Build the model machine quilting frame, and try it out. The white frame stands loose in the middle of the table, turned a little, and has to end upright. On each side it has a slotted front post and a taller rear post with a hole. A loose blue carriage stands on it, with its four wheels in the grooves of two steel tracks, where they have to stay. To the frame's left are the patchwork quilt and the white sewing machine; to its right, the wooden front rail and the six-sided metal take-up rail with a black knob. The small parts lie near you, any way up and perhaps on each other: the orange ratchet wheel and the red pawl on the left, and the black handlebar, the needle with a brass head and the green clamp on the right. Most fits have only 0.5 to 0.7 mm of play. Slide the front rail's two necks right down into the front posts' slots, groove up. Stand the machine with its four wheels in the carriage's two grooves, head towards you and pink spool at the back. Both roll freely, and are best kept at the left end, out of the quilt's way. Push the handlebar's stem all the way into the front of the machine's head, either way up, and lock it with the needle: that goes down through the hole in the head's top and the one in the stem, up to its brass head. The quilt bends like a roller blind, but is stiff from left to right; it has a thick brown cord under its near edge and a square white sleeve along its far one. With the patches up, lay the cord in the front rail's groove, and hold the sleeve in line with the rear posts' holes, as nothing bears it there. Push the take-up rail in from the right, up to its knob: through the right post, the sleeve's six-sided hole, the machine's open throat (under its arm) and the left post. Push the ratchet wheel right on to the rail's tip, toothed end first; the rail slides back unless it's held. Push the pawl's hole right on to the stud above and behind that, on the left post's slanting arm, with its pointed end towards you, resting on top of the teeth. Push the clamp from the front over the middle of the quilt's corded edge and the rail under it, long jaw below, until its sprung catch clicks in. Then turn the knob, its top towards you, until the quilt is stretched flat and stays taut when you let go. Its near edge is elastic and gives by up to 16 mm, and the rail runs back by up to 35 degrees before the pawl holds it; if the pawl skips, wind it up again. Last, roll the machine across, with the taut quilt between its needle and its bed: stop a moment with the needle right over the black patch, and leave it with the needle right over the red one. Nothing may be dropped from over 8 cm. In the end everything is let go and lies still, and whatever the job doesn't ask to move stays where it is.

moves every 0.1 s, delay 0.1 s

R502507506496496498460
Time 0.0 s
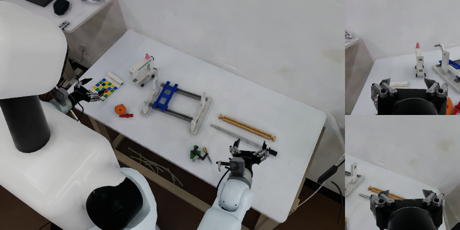C557 R575743387538537585591471471090e504712247 L415761471551536578580514441090e340723329

R504513513491491496460
R507516518488488494460
R508516521487487493472
R508518521486487493484
R509517521486487493493
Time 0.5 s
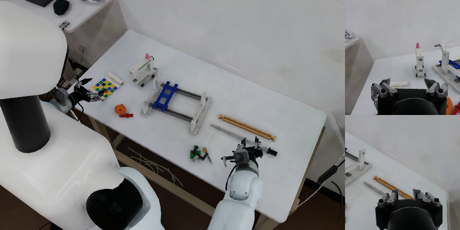C557 R576753395525551582592460496034e519707253 L415761471551536578580514441090e340723329

R510516521487486493500
R511516521487486493500
R512516521488486494500
R511515523489486494500
R512515523489486494500
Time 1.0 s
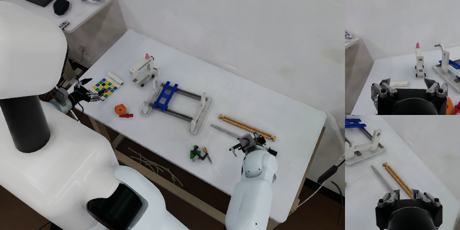C557 R579764405511568573584454529033e535702269 L415761471551536578580514441090e340723329

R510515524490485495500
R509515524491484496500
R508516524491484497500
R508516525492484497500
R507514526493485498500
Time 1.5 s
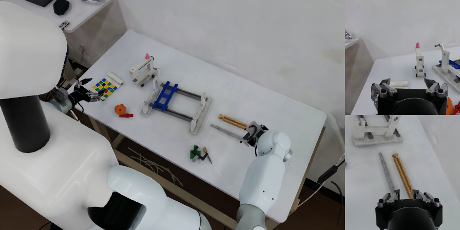C557 R583773414497579561567457560033e543702289 L415761471551536578580514441090e340723329

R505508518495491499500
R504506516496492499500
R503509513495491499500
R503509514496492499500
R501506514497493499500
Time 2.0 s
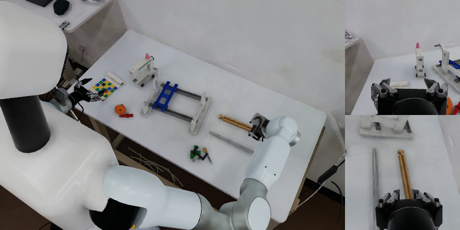C557 R585779420489585552554461575033e545701306 L415761471551536578580514441090e340723329

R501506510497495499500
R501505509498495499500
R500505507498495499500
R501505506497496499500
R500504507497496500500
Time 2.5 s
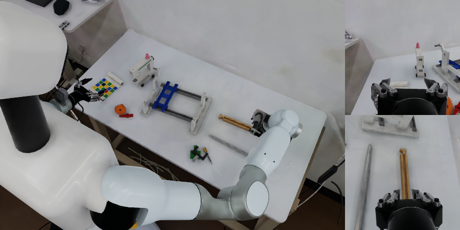C557 R586782423486587547547464581033e545700316 L415761471551536578580514441090e340723329

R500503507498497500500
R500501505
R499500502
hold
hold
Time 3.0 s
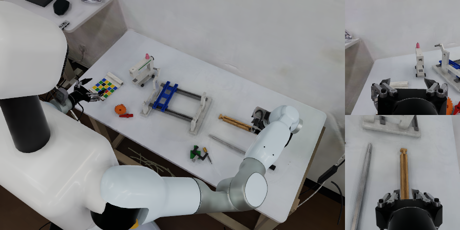C557 R586782425485588545545466582033e544699321 L415761471551536578580514441090e340723329

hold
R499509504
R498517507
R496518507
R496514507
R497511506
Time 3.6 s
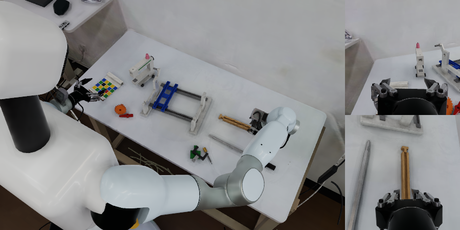C557 R586789427485588545545466583033e543700325 L415761471551536578580514441090e340723329

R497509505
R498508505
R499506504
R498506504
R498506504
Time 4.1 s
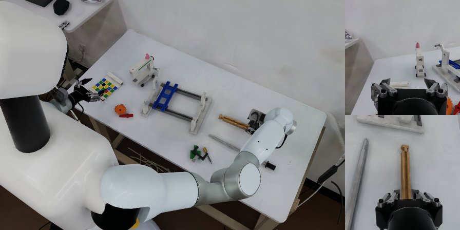C557 R585792429485588545545466583033e541700328 L415761471551536578580514441090e340723329

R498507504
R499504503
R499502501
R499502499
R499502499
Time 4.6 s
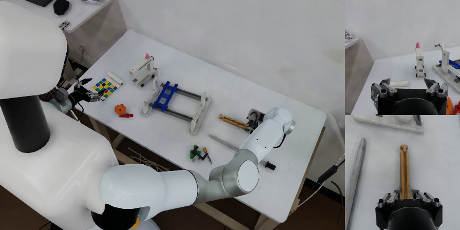C557 R585793430485588545545465582033e541700330 L415761471551536578580514441090e340723329

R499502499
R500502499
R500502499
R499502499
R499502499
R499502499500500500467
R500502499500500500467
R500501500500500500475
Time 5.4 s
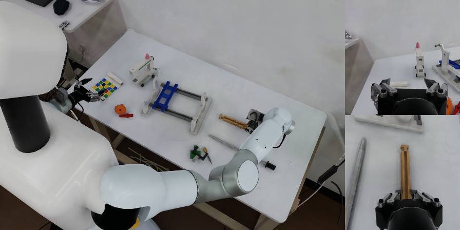C557 R585794430485588545545466583025e541701330 L415761471551536578580514441090e341723331

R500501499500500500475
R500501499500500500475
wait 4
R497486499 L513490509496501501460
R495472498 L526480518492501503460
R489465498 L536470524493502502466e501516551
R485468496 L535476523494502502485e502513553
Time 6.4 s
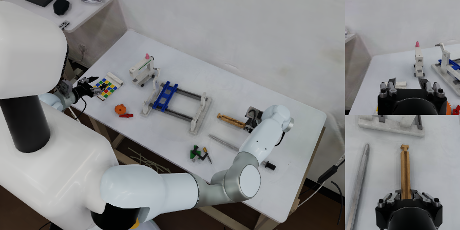C557 R581787429485589544545467583025e542701324 L422757477550546573579510440051e341726340

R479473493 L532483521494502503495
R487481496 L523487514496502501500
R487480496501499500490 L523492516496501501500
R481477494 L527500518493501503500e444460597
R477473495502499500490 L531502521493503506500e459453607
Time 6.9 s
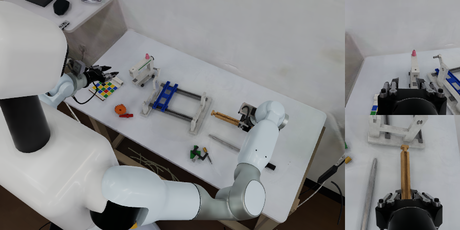C557 R571778426484589543544467583025e544702313 L435752485550554567578504438047e338725367

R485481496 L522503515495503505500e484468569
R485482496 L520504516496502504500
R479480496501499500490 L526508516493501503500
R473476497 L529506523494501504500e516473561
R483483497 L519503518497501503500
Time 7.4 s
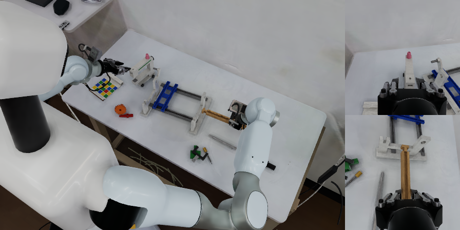C557 R560770424484589544543467584025e545702306 L448755493548565558576501435047e333711400

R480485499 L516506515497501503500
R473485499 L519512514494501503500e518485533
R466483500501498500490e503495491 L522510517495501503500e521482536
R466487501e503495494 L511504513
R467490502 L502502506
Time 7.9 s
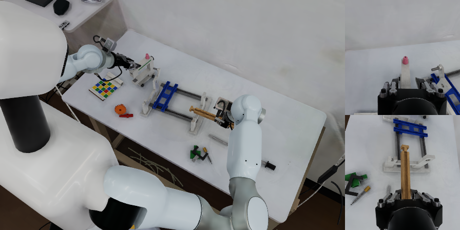C557 R546765423483589543543467584025e545702302 L457758500546571553575500434047e340704416

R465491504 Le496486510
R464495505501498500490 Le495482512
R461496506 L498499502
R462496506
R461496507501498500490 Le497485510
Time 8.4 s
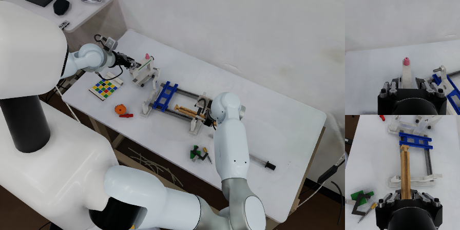C557 R528763424483589543542467584025e543704303 L457758500546571553575500434047e340699420

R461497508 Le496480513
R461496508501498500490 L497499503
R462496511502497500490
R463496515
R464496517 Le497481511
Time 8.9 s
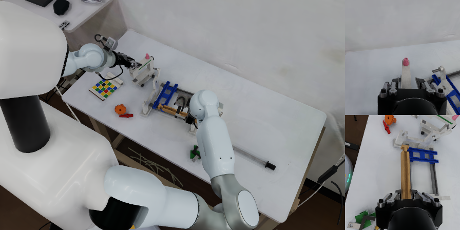C557 R511764428483589543540466585025e540708308 L457759500546571553575500434047e339695422

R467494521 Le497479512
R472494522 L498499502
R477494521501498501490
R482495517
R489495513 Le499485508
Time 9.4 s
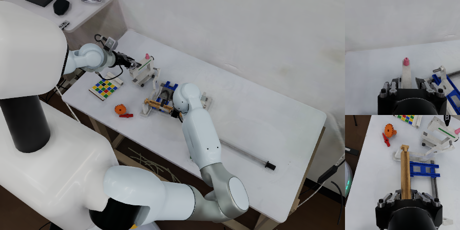C557 R498764436481588543539466586025e536711318 L457759500546571553575500434047e338691425

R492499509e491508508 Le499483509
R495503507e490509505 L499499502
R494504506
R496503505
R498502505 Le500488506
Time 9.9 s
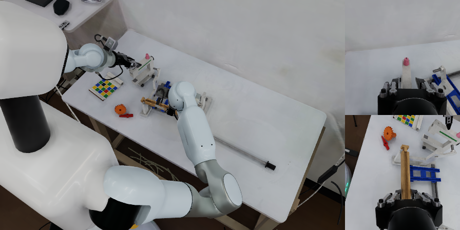C557 R495766438481588543538466586025e532714321 L457759500546571553575500434047e338688427

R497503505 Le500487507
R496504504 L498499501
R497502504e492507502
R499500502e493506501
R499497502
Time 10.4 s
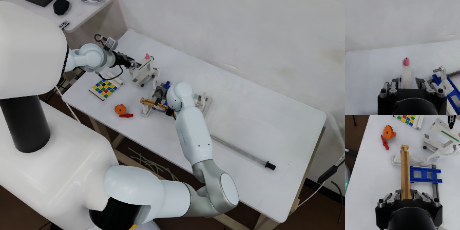C557 R494769439482588543538466586025e531716322 L457759500546571553575500434047e338685428

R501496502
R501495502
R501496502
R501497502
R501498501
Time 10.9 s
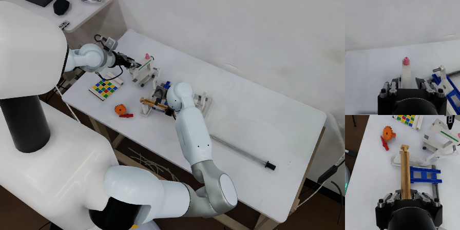C557 R494768440481588543538466586025e530716322 L457759500546571553575500434047e338685428

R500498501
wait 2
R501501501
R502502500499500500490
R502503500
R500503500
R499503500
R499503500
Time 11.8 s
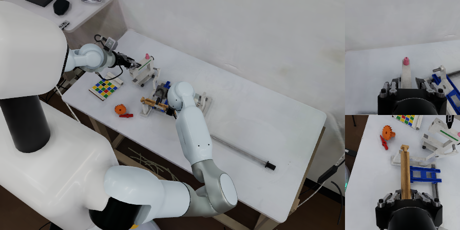C557 R495768440482588543539466586025e530716322 L457759500546571553575500434047e338685428

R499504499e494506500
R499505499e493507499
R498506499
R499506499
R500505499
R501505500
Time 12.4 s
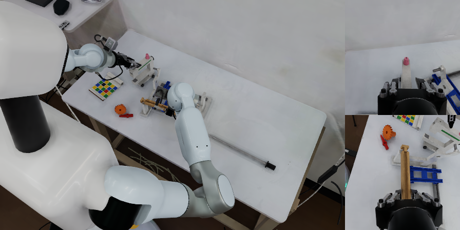C557 R494770440481588543538466586025e528718322 L457759500546571553575500434047e338685428

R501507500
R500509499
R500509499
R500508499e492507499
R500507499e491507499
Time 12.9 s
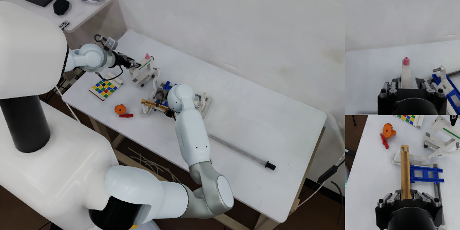C557 R494772440481588543538466586025e527719321 L457759500546571553575500434047e338685428

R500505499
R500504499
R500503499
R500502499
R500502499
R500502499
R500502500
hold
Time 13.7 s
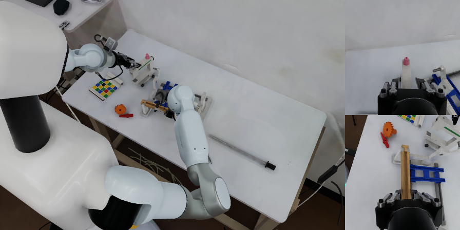C557 R494773440481588543538466586025e525720321 L457759500546571553575500434047e338685428

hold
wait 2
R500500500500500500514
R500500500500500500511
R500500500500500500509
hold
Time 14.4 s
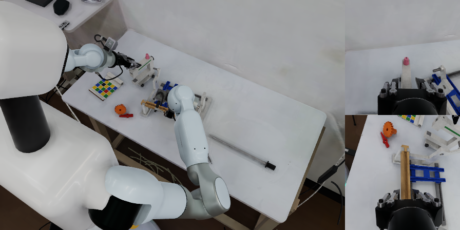C557 R494773440481588543538466586035e525720321 L457759500546571553575500434047e338685428

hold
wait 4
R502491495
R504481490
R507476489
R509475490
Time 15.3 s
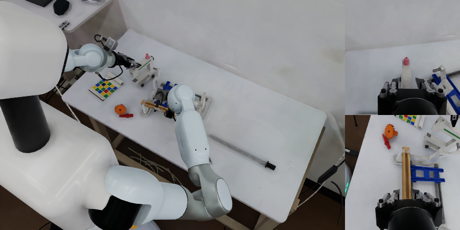C557 R495768437481588543538467586035e527719320 L457759500546571553575500434047e338685428

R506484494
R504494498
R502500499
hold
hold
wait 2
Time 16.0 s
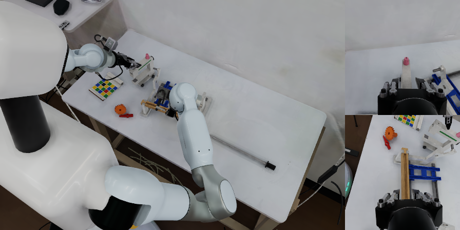C557 R496764435481588543538466586035e529718318 L457759500546571553575500434047e339685428

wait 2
L505508506
L509514510
L509515509
L507511508
L506509507
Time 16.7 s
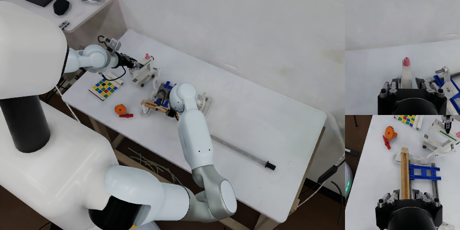C557 R496764435481588543538466586035e529718318 L459763503546571553575500434047e342687430

L506508506e509497506
L505507504e508496506
L504505504
L505505503
L505505503
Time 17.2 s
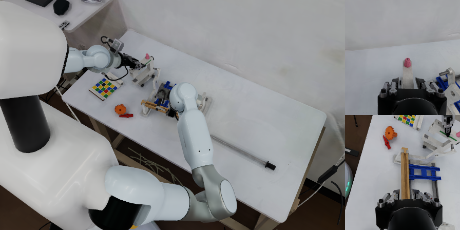C557 R496764435481588543538466586035e529718318 L461766506546571553575500434047e345687431

L505505503
L504504502
L503502501
L502501500e502495503
L502500499e501495503
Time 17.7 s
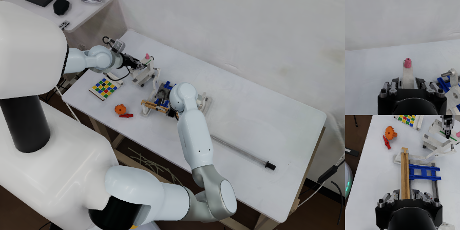C557 R496764435481588543538466586035e529718318 L463768506546571553575500434047e347688432

hold
hold
hold
hold
hold
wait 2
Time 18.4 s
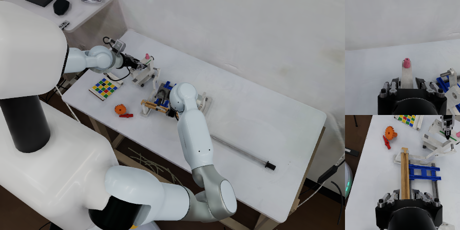C557 R496764435481588543538466586035e529718318 L463768506546571553575500434047e347687432

hold
L500500500499500500460
L500500500499500500460
L500500501500500500465
L500500500500500500475
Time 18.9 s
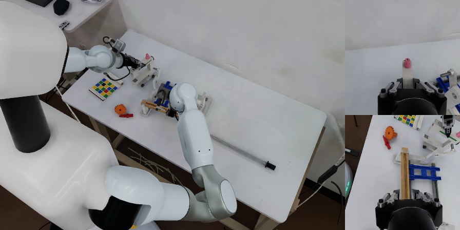C557 R496764435481588543538466586035e529718318 L463768506546572552575500434026e347686432

L500500500500500500475
L500500500500500500475
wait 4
R511499501502504503500 L500485500
R522499503504509506500 L500470500
R520503500502507504500 L503471503
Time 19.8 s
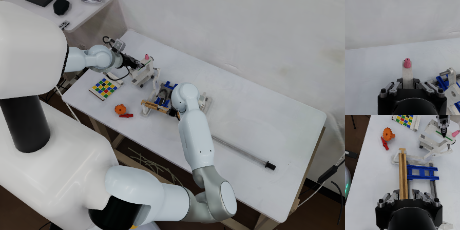C557 R500763437480586547545465582035e529718316 L461766505545573551575500434026e346685432

R518504498501507504500 L506464505502499497490
R520502501503508506500 L504463502501499497490
R527503501504510506500 L504455503501500497490
R526504500503510506500 L505452504501500497490e493481504
R525503500503509507500 L505452504501500497490e494480505
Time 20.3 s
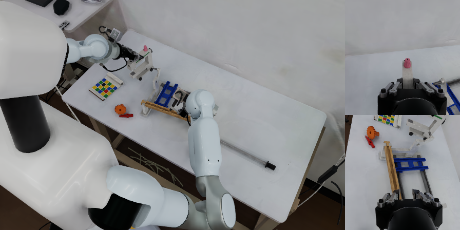C557 R511763438480581554559466573035e527721310 L462749506546572552576498435026e343680433

R525502501504509507500e486512490 L504454503502500497490
R517503499502506504500e486511494 L503471502
R513504500502506506500 L508471497501499498490
R517502503503507507500 L512466493500498498490e504487506
R525503502504509508500 L519455492501499496490e506484508
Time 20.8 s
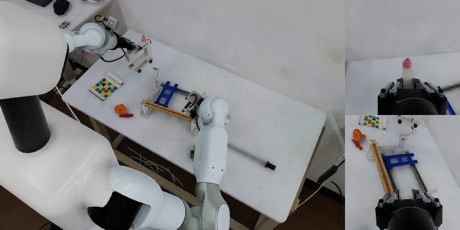C557 R522763439479576561571469563035e523724307 L463735504546571553578496437026e343675435

R523502502504509508500 L525464487501499497490
R522504501503509508500 L529477481500498497490
R521504502504509508500 L534481476500498497490
R519507502504509508500e484510501 L533484477501497497490
R515511501503508509500e482511502 L534488477500497497490e526500510
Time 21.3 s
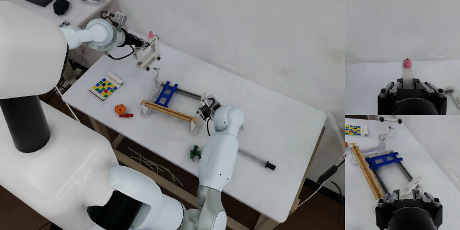C557 R534764440479568570583475549035e519727305 L475726496545570555581494441026e350673438

R512512502503508509500 L534493475499498497490e528500509
R507508501502505506500 L522493486
R504512500503505506500 L520500486501498499490
R504516501504507508500 L523505484501495499490
R505522499503508509500 L532510474499497499490
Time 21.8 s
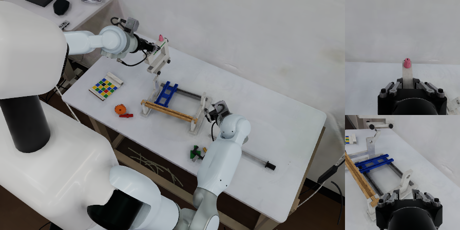C557 R540769441480561576591483538035e513731305 L487726487543569558584492446026e362676441

R501523500503507509500 L522521482499496501490
R499526500504507510500 L513530491500494502490
R497528500504507510500 L508535494501494504490
R497526499502506509500 L506535495501495504490
R496520499502505507500 L503531498500495503490
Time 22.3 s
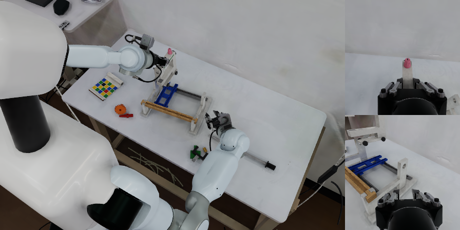C557 R541780441480553582596495526035e506734305 L494740481535571562589496454026e375683441

R497515500502504506500 L500527500500495502490e512516493
R497514499501503505500e499501498 L501521501501497502490e510514494
R498509500501502503500e503499496 L502512499
R497507498 L502508501
R498505498 L502508501500499500490
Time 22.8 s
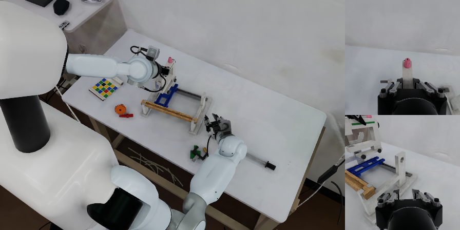C557 R541784441481549585598500522035e504735305 L493750482530571563591499458026e380689438

R498503499 L502509499
R498503499 L503506499
R498502499 L502505500
R498502499 L502506500
Re506498496 L503506499501499500490
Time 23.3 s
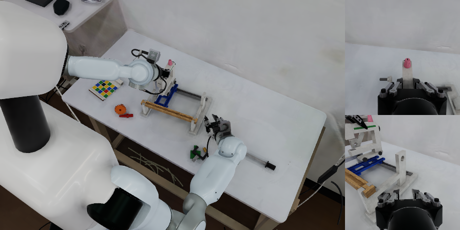C557 R541784441481550585598500522035e504735305 L493755482529572563591500459026e381690438

Re507497496 L503505499
L503502499
L502499500
L502497500
L502497500
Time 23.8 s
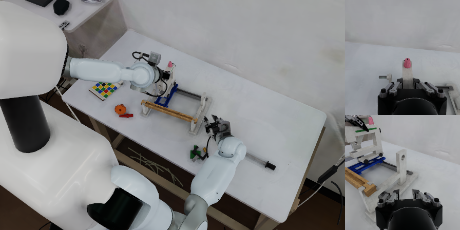C557 R541785441481550585598500522035e505734304 L493757482527572564592500460026e382691437

L502497500
L503497500
L502497500
L502498500
L501498500
L501498501
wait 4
L501503501
L501506501
